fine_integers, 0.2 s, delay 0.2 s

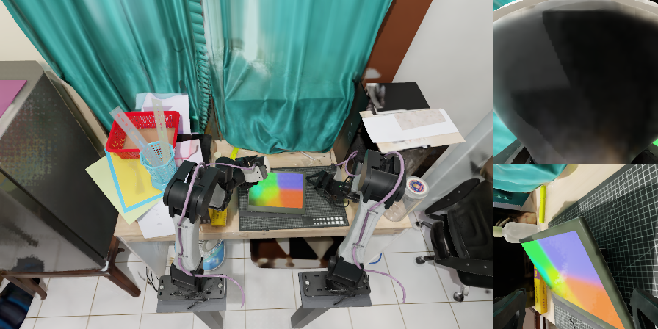R 380 -219 114, 53 68 -51, -8 -56 -83, 74. L 405 3 219, 66 -70 -27, -64 -33 -69, 55. Camera -198 49 1098, 57 -1 -82, -3 -100 -1
38014,-21929,11404,-21168,4041,-5670,7351,40500,263,21859,17175,-18052,18946,5535

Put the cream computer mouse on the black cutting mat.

37984,-21605,16727,-20713,5270,-5588,7454,40492,255,21862,17175,-18052,18946,4480
